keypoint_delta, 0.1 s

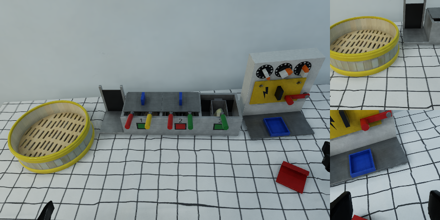R 349 429 296, 9 45 89, 97 15 -17, 65. L -273 399 170, 1 27 96, 100 2 -2, 100. Camera 564, -4 70 71, 100 5 0

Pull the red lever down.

R507523562494479500459500511
